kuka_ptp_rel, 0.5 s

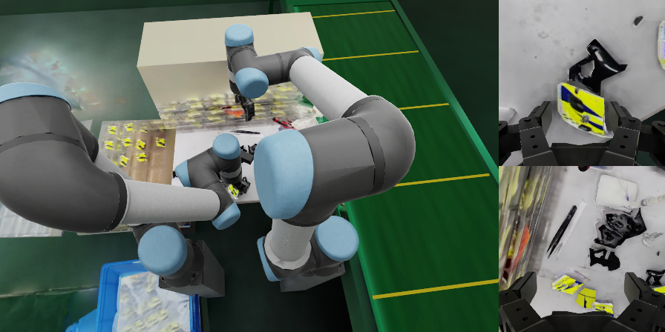R joints -170 -85 107 -112 -90 80, 470 -6 202, 0 0 -100, -94 -35 0, 85. L joints -242 -94 151 -147 -90 -29, 253 48 20, 0 0 -100, -54 -84 0, 56. Camera -157 4 924, 48 -2 -88, -7 -100 -1

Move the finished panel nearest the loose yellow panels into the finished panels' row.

L: PTP_REL {A1 2.83, A2 -7.28, A3 -3.34, A4 10.76, A5 -0.04, A6 5.40}
L: GRIP(55.6)
